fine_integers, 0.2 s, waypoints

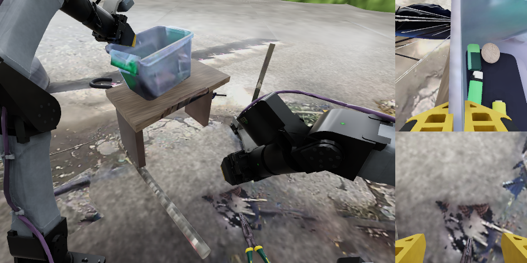R 209 -91 195, 51 27 -82, 47 -88 1, 60. L 476 247 381, 65 -41 -64, -42 -90 14, 3. Camera -101 -1 556, 76 5 -65, 10 -99 4
20864,-9106,19540,-27825,-6966,-8823,5985,47617,24693,38104,25512,-4844,11383,341

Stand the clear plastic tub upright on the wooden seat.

20907,-9101,19519,-27705,-7086,-8814,6040,47632,24402,37380,25525,-5463,11336,0
